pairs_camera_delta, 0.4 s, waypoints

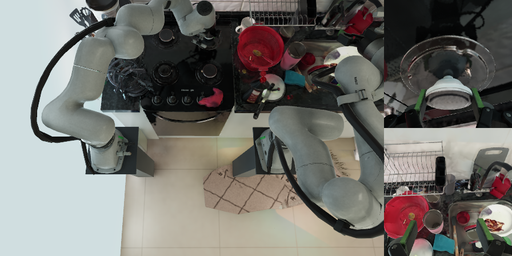R 615 -369 924, -1 -66 75, 100 1 2, 90. L 98 -542 1383, 13 -6 99, -90 -42 10, 69. Camera 1227, 1 -27 -96

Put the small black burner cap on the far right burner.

L: position x=+1 y=+1 z=+13 rotation rx=+4.0 ry=+2.0 rz=+0.0 grip=-41
